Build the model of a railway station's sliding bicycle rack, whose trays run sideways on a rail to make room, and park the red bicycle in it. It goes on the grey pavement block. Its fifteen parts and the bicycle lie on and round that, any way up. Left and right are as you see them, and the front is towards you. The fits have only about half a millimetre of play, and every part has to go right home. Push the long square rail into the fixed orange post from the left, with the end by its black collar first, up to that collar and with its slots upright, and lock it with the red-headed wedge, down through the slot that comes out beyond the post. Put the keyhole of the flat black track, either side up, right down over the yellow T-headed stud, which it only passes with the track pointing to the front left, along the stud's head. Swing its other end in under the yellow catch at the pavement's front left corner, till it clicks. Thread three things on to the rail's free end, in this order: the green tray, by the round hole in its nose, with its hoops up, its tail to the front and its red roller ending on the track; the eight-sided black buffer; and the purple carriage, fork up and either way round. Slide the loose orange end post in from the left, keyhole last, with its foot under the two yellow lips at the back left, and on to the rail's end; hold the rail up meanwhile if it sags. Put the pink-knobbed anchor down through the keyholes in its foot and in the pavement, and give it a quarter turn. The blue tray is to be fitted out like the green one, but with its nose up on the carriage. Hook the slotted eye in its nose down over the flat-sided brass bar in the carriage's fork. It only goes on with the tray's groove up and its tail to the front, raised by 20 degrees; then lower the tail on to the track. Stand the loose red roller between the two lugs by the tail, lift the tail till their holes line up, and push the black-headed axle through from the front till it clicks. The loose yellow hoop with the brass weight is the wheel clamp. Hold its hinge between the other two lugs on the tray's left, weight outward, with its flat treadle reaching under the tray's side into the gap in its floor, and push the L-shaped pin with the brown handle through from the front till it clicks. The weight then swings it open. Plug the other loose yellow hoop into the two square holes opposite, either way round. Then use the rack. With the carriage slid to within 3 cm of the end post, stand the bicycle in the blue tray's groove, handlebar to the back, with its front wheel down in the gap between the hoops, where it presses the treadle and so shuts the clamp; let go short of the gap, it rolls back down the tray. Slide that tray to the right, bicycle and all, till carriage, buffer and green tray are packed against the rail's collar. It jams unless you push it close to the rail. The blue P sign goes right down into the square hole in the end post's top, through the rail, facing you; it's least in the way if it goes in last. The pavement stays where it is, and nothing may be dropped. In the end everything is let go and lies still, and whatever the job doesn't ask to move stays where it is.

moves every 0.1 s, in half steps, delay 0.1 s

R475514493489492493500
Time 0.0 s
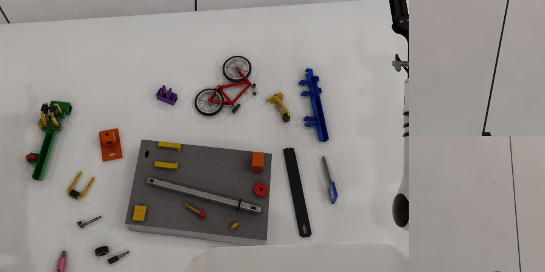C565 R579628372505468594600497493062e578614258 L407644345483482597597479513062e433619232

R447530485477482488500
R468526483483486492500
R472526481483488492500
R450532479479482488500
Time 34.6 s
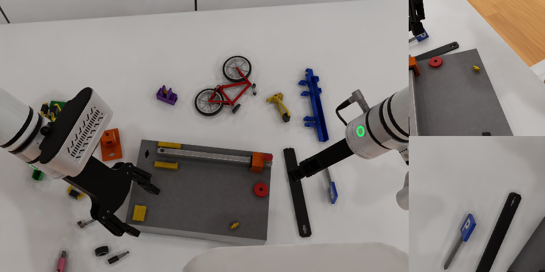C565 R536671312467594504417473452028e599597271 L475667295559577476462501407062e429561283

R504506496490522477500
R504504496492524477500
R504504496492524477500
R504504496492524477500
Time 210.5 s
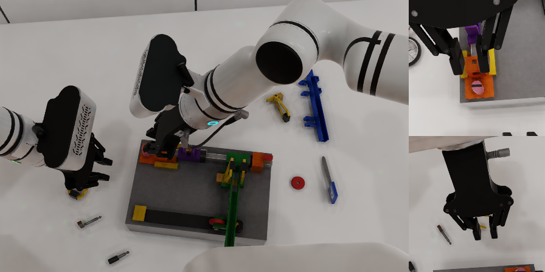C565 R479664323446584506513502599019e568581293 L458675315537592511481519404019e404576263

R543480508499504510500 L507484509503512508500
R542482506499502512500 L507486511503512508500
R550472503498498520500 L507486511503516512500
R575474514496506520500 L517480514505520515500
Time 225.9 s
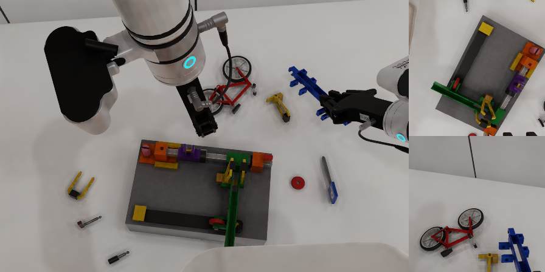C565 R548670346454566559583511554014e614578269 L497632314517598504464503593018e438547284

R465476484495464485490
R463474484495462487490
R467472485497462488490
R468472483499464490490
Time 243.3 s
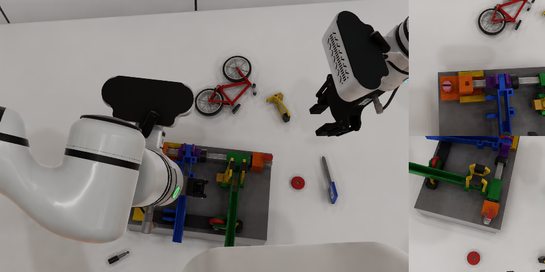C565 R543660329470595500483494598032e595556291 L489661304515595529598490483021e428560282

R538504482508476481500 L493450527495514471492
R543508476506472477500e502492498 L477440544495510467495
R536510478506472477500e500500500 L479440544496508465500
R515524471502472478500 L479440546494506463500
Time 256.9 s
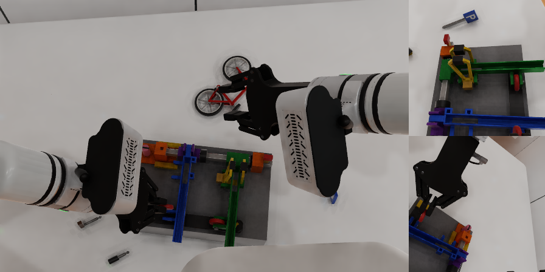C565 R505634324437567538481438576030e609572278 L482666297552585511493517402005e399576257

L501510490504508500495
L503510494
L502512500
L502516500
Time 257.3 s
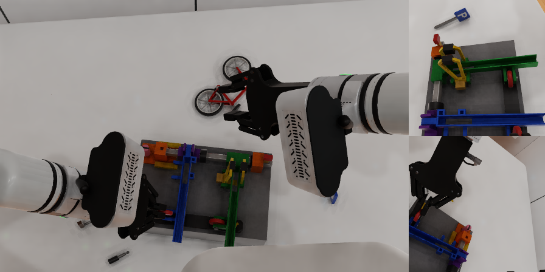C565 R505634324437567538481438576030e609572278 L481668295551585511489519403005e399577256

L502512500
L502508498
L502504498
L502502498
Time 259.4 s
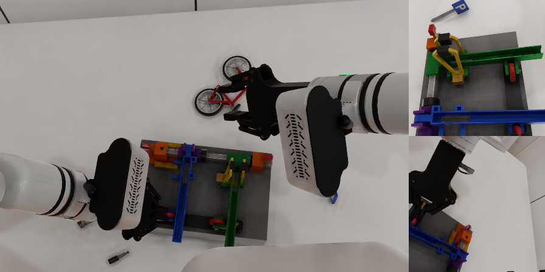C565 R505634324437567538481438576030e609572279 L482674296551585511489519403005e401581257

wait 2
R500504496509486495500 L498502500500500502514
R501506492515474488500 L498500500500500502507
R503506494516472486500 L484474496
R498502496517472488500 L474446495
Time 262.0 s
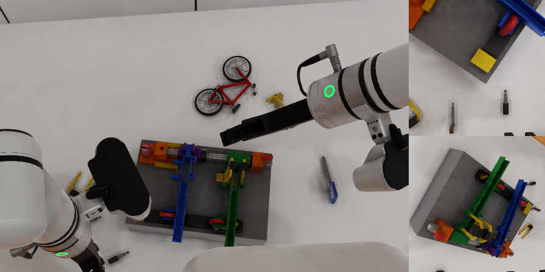C565 R507642314439579509428449453030e603558285 L457673279500600500547500412015e409572269

R499506488515466495500
R501508488515468495500
R499508488514468497500
R499508488514466497500
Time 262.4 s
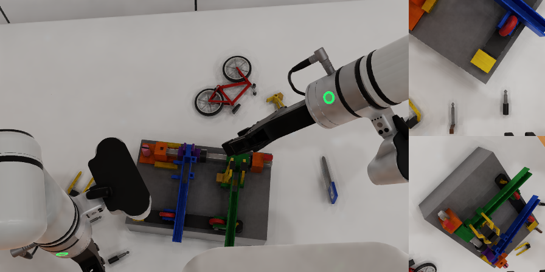C565 R508644312440580503443460428030e602561286 L457673279500600500547500412015e409572269

R499508488512466497500
R499506490512468497500
R499506488514468497500
R499506488514466499500
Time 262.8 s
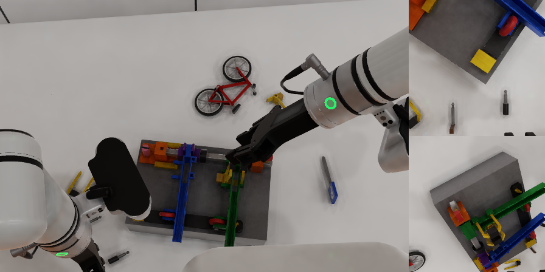C565 R508646310442582497462470412030e601564287 L457673279500600500547500412015e409572269

R499506490514464499500
R499508490512466501500
R499508488512466501500
R499506488512466501500
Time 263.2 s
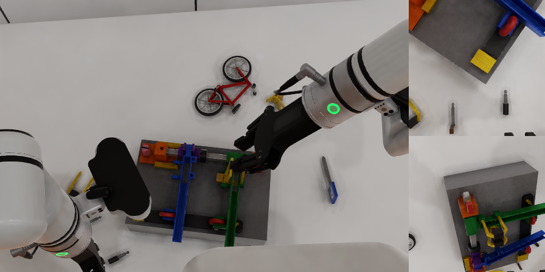C565 R509647309443582492484480403030e599566287 L457673279500600500547500412015e409572269

R499506486514466501500
R497506488514466501500
R499506490512466503500
R499506490512466503500
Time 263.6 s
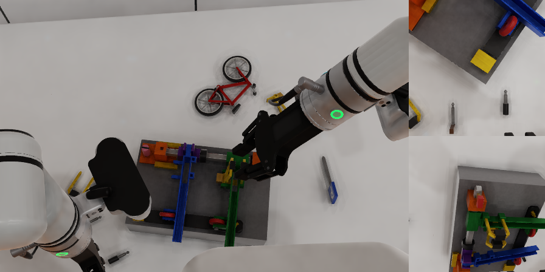C565 R509648307445583486510490401030e597568288 L457673279500600500547500412015e409572269

R497506490512466503500
R497504488514464503500
R497504490514464505500
R499506490512464505500
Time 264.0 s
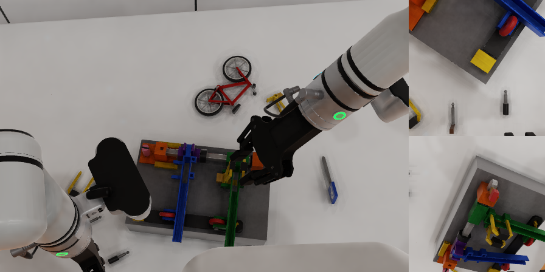C565 R510650305447583481536501407030e595571289 L457673279500600500547500412015e409572269

R497506490512466505500
R497504488511466507500
R499506488511466507500
R499506488511466507500
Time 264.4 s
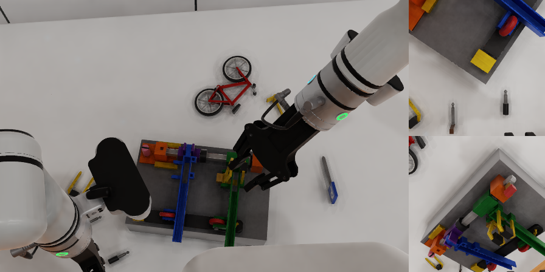C565 R510651303449583475558511420030e592573290 L457673279500600500547500412015e409572269

R497504488511464507500
R497504490511464507500
R497506490509466507500
R499506490509466509500
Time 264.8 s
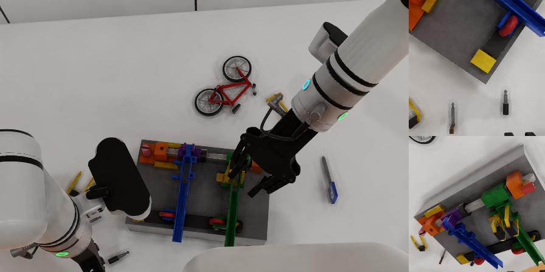C565 R511653301452582469576522439030e589575291 L457673279500600500547500412015e409572269

R499506490511466509500
R499506490511466509500
R499504488509464511500
R499504488509466511500
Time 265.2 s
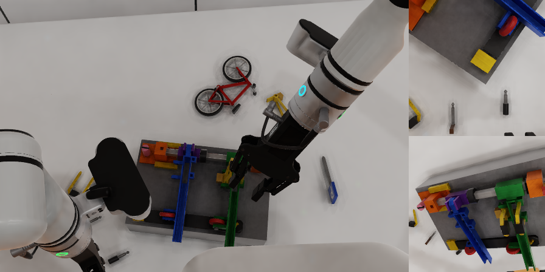C565 R512655299455582463588533466030e584576292 L457673279500600500547500412015e409572269

R497506488509466511500
R497506490509464511500
R499506490509466511500
R499504490509466513500
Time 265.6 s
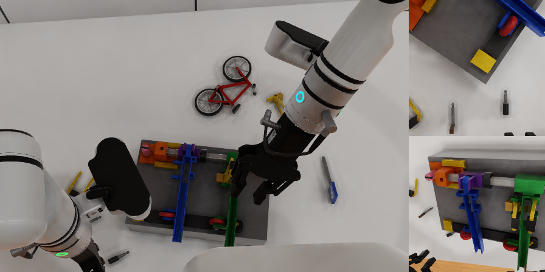C565 R512656297458581459590542489030e580578293 L457673279500600500547500412015e409572269

R499506488507466513500
R497506488507466513500
R499506488509466513500
R499504490509466513500
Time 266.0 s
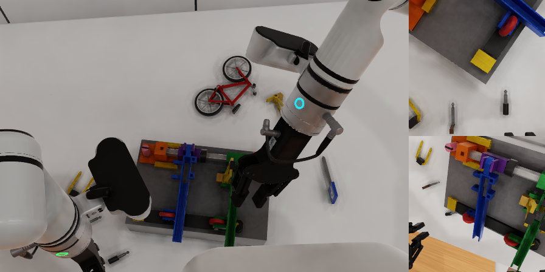C565 R512657295461580453584551518030e575579293 L457673279500600500547500412015e409572269

R499504490507466513500
R497502492503482508500
R496500496
hold
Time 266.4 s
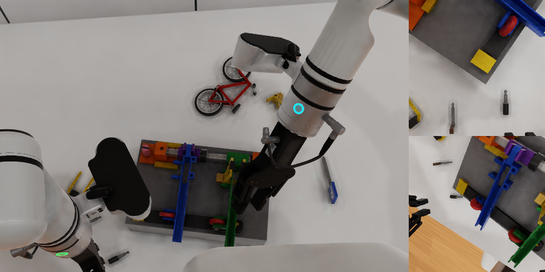C565 R512658294463579450577555531030e572579294 L457673279500600500547500412015e409573269

hold
hold
L508528505
L513550507
L514548503
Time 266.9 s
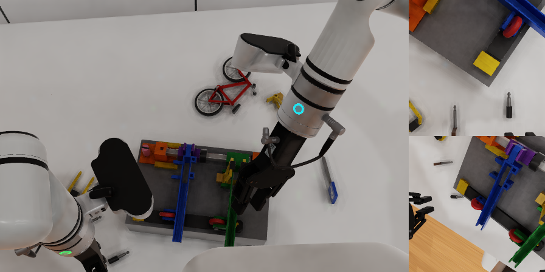C565 R512658294463579450577556531030e572579294 L458678281499600500547501412015e410575269

L512540501
L508536501
L506532499
L504524498
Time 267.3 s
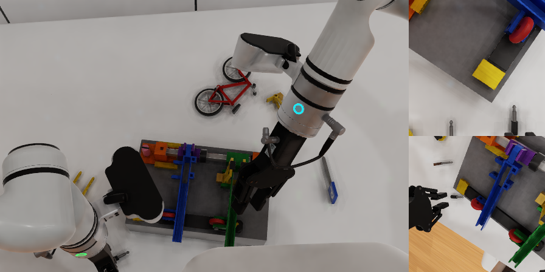C565 R512658294463579450577556531030e572579294 L459684281499600500547501412015e413580269

L502520498
L502518498
L500516498
L500516498
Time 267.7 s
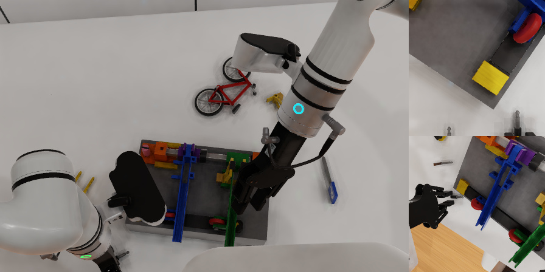C565 R512658294463579450577556531030e572579294 L460688282500600500547500412015e414583269

L500516498
L500514496500498500496
L500512496
L500508498498500498485
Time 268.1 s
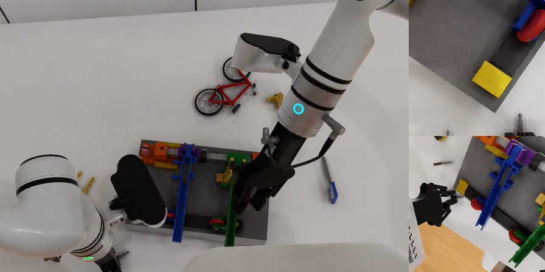C565 R512658294463579450577556531030e572579294 L460691281499600500547501412013e414584269

L500504498498500498487
L500502498500498500493
L500500498500498500493
L500500498500500500493
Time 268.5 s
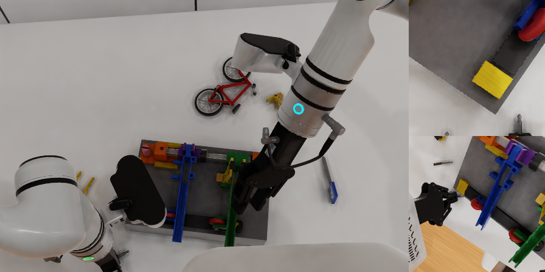C565 R512658294463579450577556531030e572579294 L460691282500600500547500412007e414584268

hold
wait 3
L504478500500494500493
L508454501502488500493
L517460508506478499493
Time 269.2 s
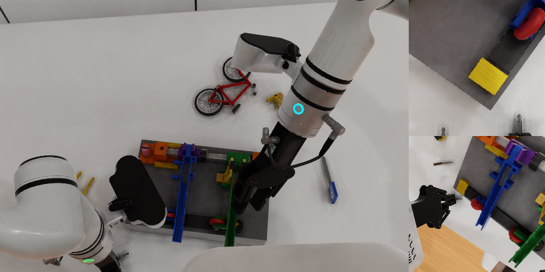C565 R512658294463579450577556531030e572579294 L461689280500600500550500414007e414584269

L523480506508470499493
L530488505508468499493
L534490501506468497493
L532490501506466497493
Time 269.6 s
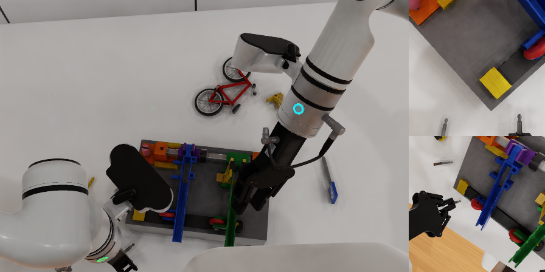C565 R512658294463579450577556531030e572579294 L465684282500600505569504428007e415585269

L532490501506466497493
L534490501507468495493
L532490501507468495493
L532490501507466495493
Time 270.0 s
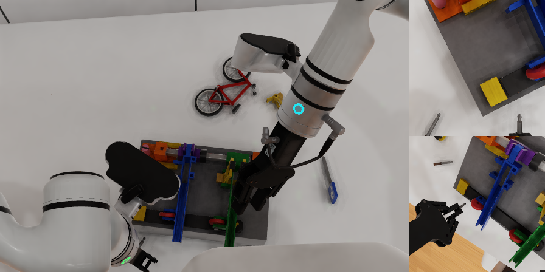C565 R512658294463579450577556531030e572579294 L471682282500599511587505451007e420590269

L534490501507466495493
L534490501507468495493
L532490501507470493493
L522494500505482494493
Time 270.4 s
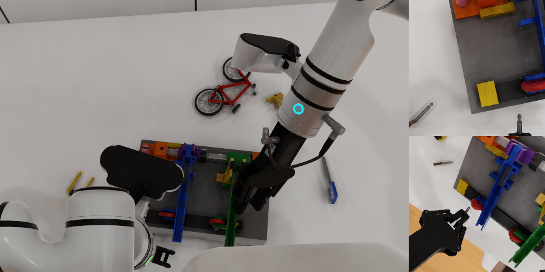C565 R512658294463579450577556531030e572579294 L476680283500599515596504472007e423594268

L516496502502486496493
L515496508502482496493
L517496508502484496493
L514496505502488498493
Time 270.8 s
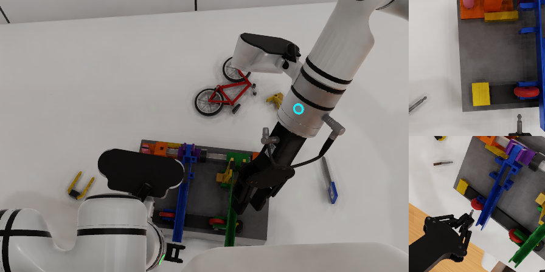C565 R512658294463579450577556531030e572579294 L480679284501598518599501485007e426596268

L509498509502494498493
L505500515
L502500516
L501498512
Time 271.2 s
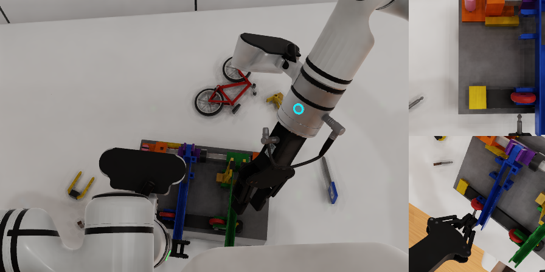C565 R512658294463579450577556531030e572579294 L481679285502598518599501489007e427597268

L501498510
L499498506
L500498504
L500498504
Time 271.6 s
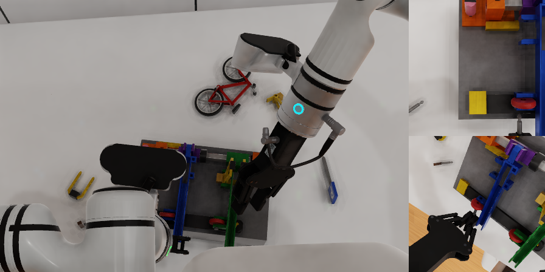C565 R512658294463579450577556531030e572579294 L481679286502598519599501489007e427597268

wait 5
L502500502
L502498504
hold
L500500502
L500500502
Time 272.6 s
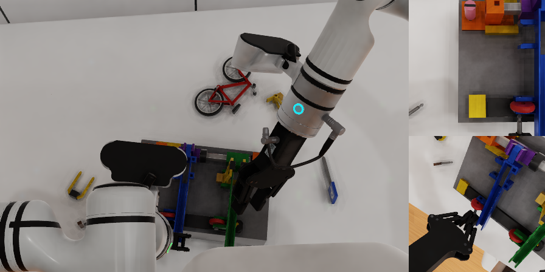C565 R512658294463579450577556531030e572579294 L481679287502598519599500489007e428596268

L500500504
hold
L500500504
hold
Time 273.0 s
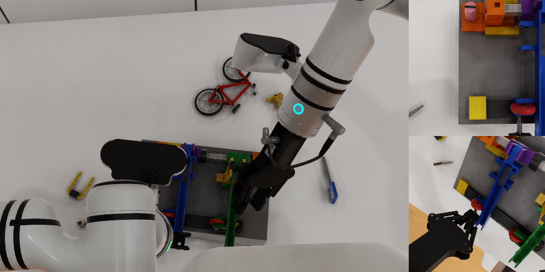C565 R512658294463579450577556531030e572579294 L481679287502598519599500489007e428596269

L500498504
L500498504
hold
hold
